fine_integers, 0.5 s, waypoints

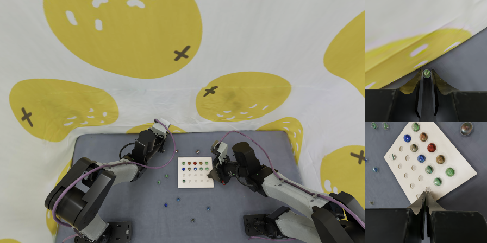R 190 -101 26, 20 75 -63, 68 -57 -46, 1. L 369 86 20, 74 -46 -49, -53 -85 -1, 13. Camera 66 26 851, 41 -3 -91, -5 -100 1
18971,-10069,2591,-22082,-7678,-6265,115,36868,8552,1972,24011,-6891,14106,1326

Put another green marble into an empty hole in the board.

17472,-9998,6091,-22265,-7719,-6088,192,36868,8552,3972,23916,-6803,14204,0
